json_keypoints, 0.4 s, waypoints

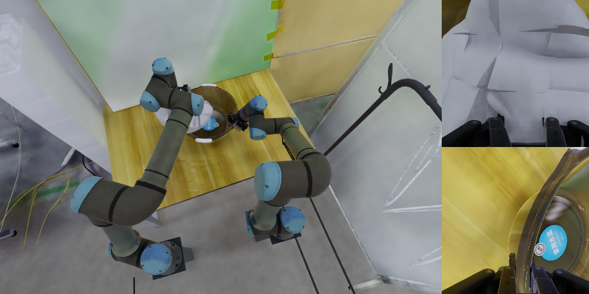R 579 -197 136, 26 30 -92, 60 69 40, 16. L 609 88 324, 1 0 -100, -100 8 -1, 41. Camera -48 39 1250, 41 -11 -90, -26 -97 0
{"right": {"points": [547.7, -233.2, 245.7, 568.6, -209.2, 128.6, 589.9, -184.5, 142.9]}, "left": {"points": [608.1, 88.1, 443.9, 578.6, 90.5, 323.7, 639.2, 85.6, 324.1]}}

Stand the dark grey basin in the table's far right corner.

{"right": {"points": [535.4, -247.0, 273.4, 573.5, -203.1, 167.9, 584.6, -190.4, 179.1]}, "left": {"points": [608.1, 87.9, 443.9, 598.5, 88.8, 323.8, 619.4, 87.1, 323.9]}}
